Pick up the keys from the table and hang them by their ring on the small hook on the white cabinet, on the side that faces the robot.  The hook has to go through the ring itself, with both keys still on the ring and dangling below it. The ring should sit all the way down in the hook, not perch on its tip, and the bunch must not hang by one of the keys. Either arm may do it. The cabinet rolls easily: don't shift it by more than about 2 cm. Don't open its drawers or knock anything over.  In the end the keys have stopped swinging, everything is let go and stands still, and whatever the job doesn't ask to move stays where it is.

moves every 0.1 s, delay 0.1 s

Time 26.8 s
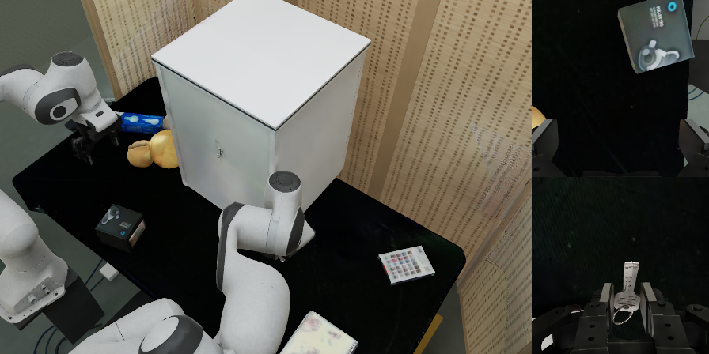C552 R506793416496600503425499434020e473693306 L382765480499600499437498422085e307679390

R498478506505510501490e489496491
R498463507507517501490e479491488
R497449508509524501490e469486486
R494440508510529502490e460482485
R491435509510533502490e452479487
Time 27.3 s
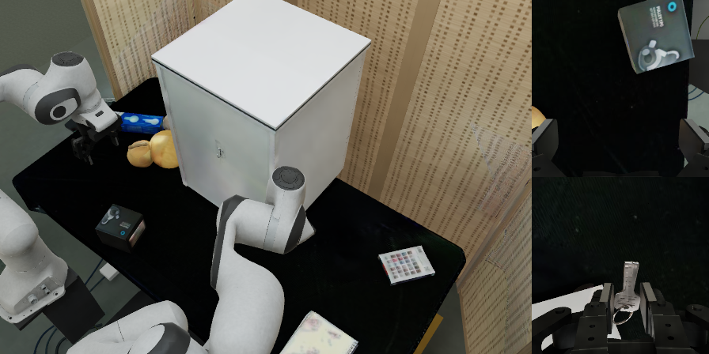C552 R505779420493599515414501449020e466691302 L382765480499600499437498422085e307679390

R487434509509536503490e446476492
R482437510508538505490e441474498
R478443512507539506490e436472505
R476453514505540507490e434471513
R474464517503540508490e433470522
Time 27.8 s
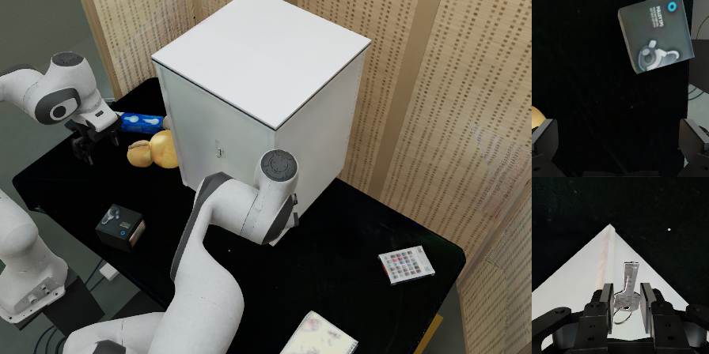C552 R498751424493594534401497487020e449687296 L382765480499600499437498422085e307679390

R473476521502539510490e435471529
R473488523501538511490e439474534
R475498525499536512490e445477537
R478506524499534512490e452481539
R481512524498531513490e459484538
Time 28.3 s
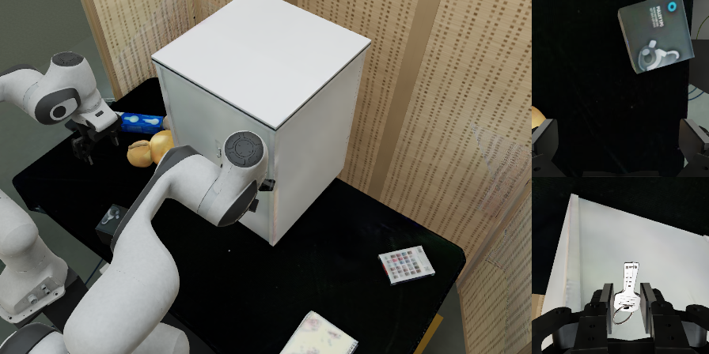C552 R486734432497589545406482530020e427680301 L382765480499600499437498422085e307679390

R485516522498528512490e466487537
R489520519497524511490e474489534
R493522516497520509490e481491529
R497522511497515507490e489493523
R500522507496510505490e496494518
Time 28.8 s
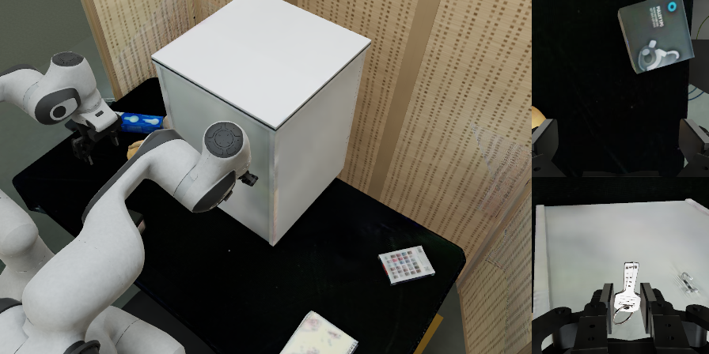C552 R479733439498588548421469553020e414677310 L382765480499600499437498422085e307679390

R502521504496507503490
R502520503496505503490
R502520503496504503490
R501520504496504502490
R502518504497503502490
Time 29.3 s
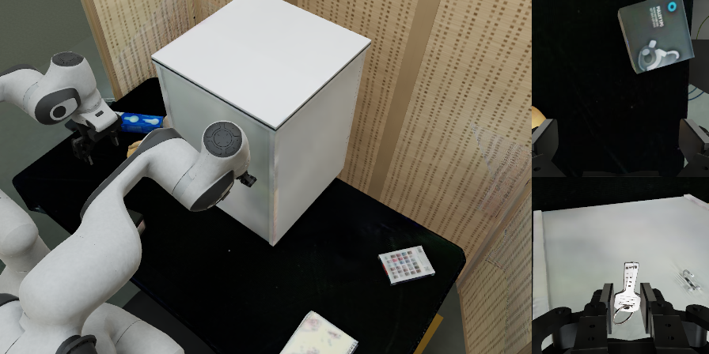C552 R479735440498588547425468558020e413676312 L382765480499600499437498422085e307679390

R501513503498502501490
R501506502
hold
R500496499
R499495499
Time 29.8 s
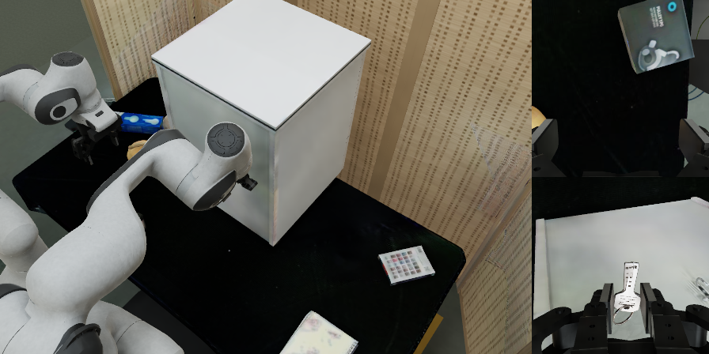C552 R480739441498589545426468560020e414675314 L382765480499600499437498422085e307679390

R499495499
R499495499
R499496499
R498497498
R498498498
R498499498
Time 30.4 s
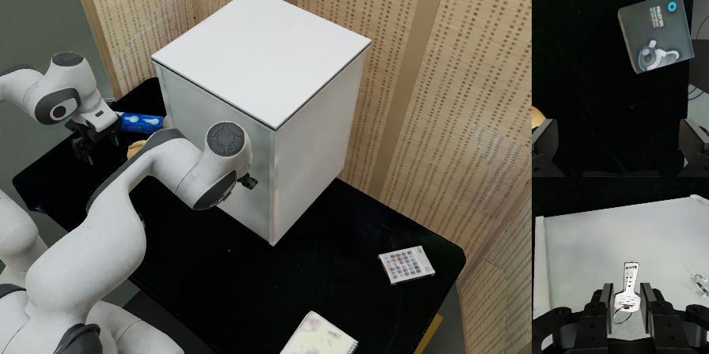C552 R480738441499589546426468560020e414675314 L382765480499600499437498422085e307679390

R498500498
R498501498
R498502498
R498502498
R498502498
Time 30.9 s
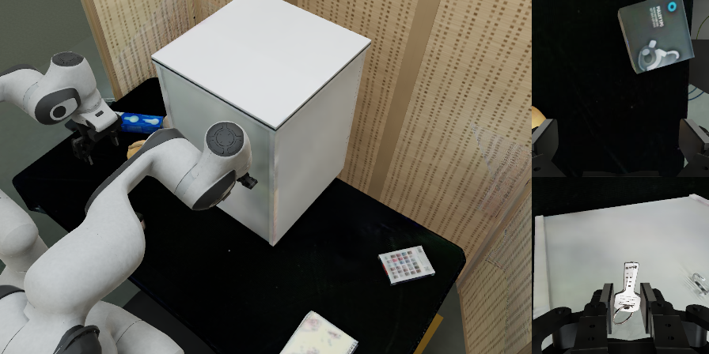C552 R480738441499589546426468560020e414675314 L382765480499600499437498422085e307679390

R499501499
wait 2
R490501505
R481502510
R470503519
R463504525
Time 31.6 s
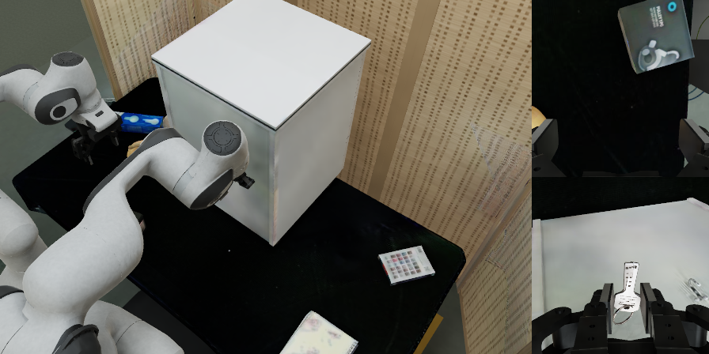C552 R477738442498589545426468560020e413675314 L382765480499600499437498422085e307679390

R467504525
R471507527
R477509528
R481511529
R487511526
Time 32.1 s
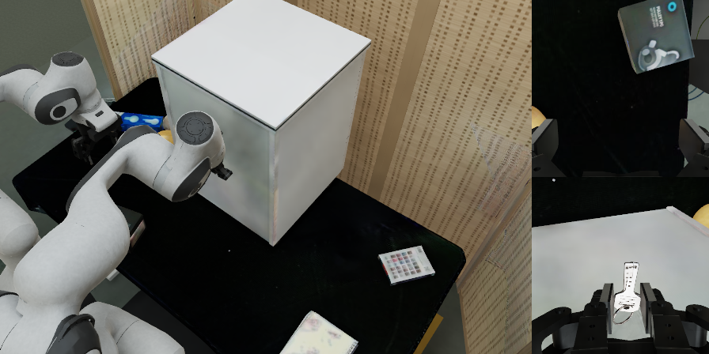C552 R464740449498589545426469559020e412675315 L382765480499600499437498422085e307679390

R493513527
R498513526
R500512525
R500511524
R500509524
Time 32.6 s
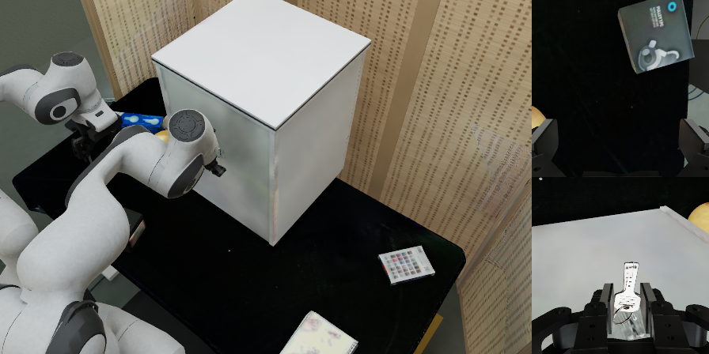C552 R460743454499589545426469559020e413674318 L382765480499600499437498422085e307679390

R500506521e504494522
R501505521e504494522
R504505521
R507505521
R508505520
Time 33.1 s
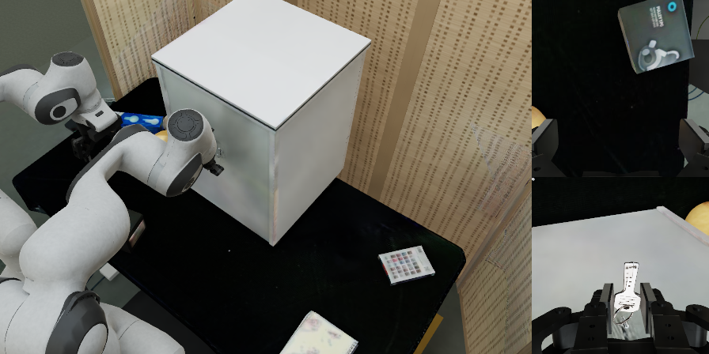C552 R459745457498589545426468560020e414673321 L382765480499600499437498422085e307679390

R507504518
R507503516
R506501515
R506500515
R506500515
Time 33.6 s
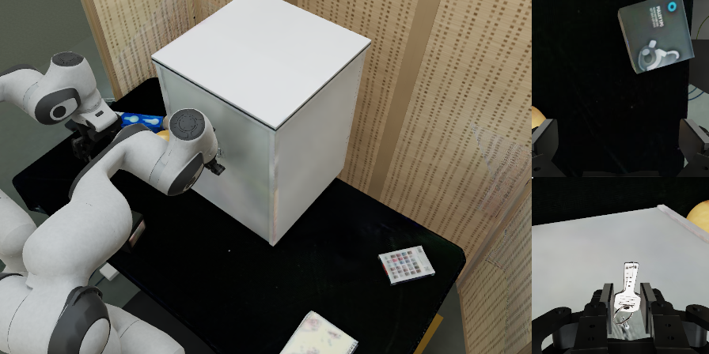C552 R459746458498589545427468560020e414673323 L382765480499600499437498422085e307679390

R505501513
R504502510
R502502505
hold
hold
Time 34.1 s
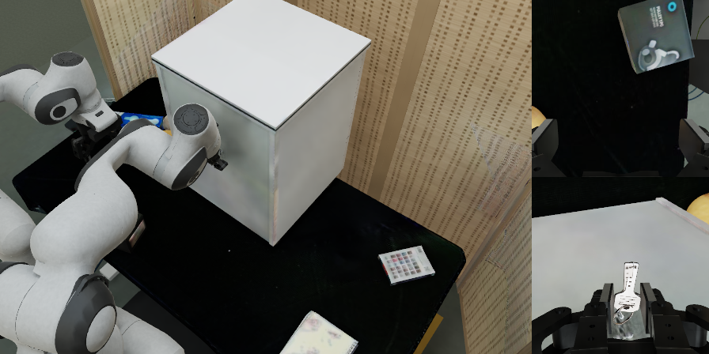C552 R461747462498589545427468560020e416672327 L382765480499600499437498422085e307679390

R499498497
R499498497
R499498497
R499498496
R499498496
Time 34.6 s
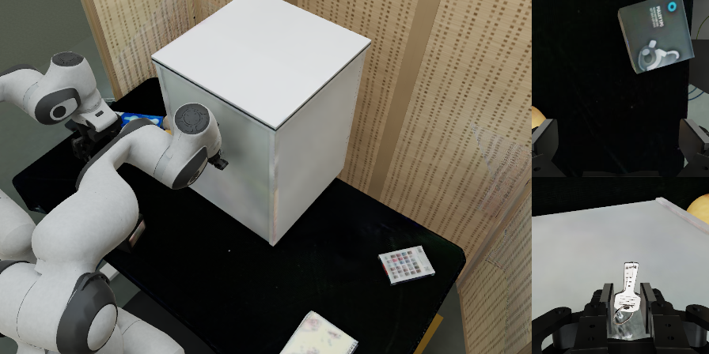C552 R461747462498589545426468560020e416672327 L382765480499600499437498422085e307679390

R499498496
R499499496
R499500497
R499501497
R499502497
R499503497
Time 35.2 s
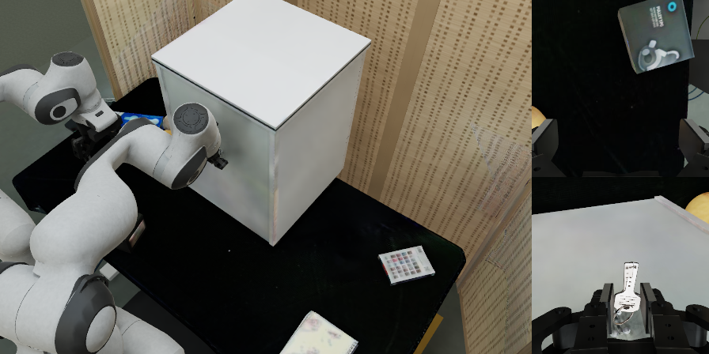C552 R461746462498589546426468559020e416672326 L382765480499600499437498422085e307679390

R499502497
hold
hold
hold
hold
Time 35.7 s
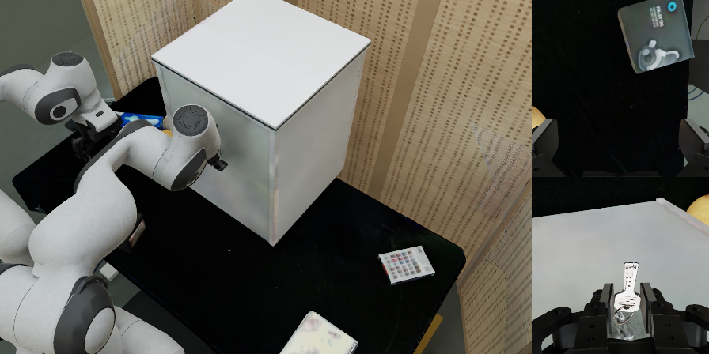C552 R461747461498589546426468560020e416672326 L382765480499600499437498422085e307679390

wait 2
R502501503
R503503506
R503503506
R504505507
R505507509
R505507509
R505507509
R505506509
R505506509
R505505508
R503503507
R502500505
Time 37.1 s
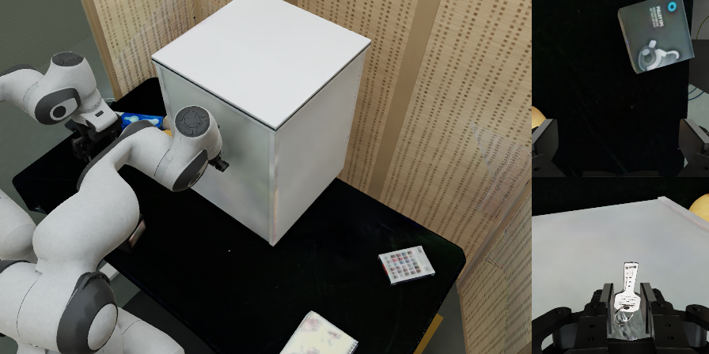C552 R462749463499589545426468560020e416671328 L382765480499600499437498422085e307679390

R501497504
R500495502
R500496500
R500498499
R500498499
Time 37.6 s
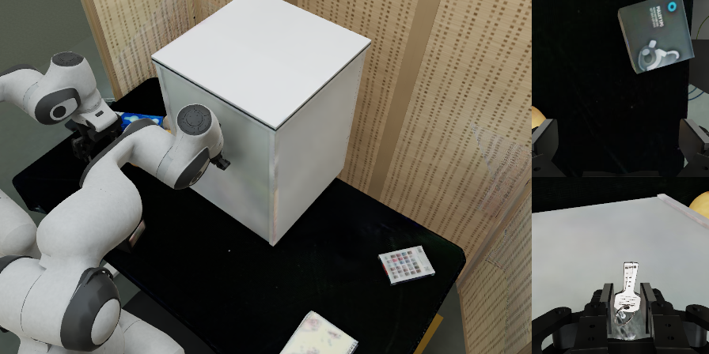C552 R462748464499589546426468560020e417671329 L382765480499600499437498422085e307679390

hold
R499500498
R499501498
R499501498
R499501498
R499500498
hold
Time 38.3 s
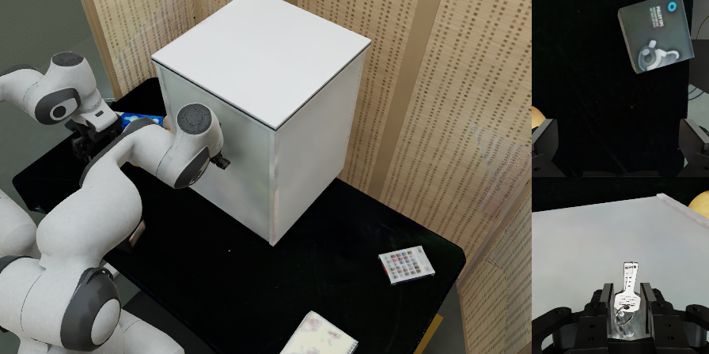C552 R462748464498589546426468559020e417671329 L382765480499600499437498422085e307679390

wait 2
R500500498
R499501497
R499503497
R499504497
R499506498
R499507498
R499507498
R499506498
R500506499
R500505499
R500504499
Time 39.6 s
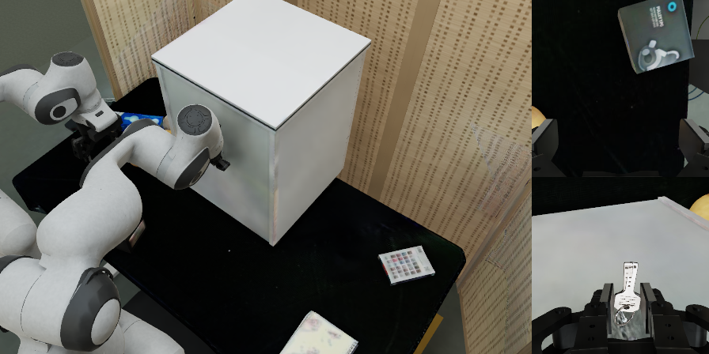C552 R462749463498589545426468560020e417671329 L382765480499600499437498422085e307679390

R500502500
hold
hold
hold
hold
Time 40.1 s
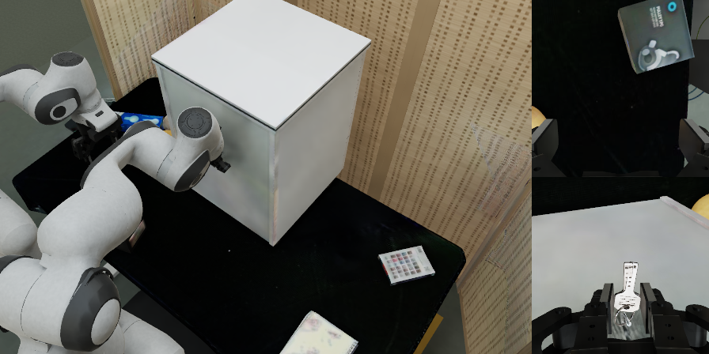C552 R462750463498589545426468560020e417671329 L382765480499600499437498422085e307679390

hold
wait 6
R500501500
R500502500
R500502499500500500523
R500502499500500500523
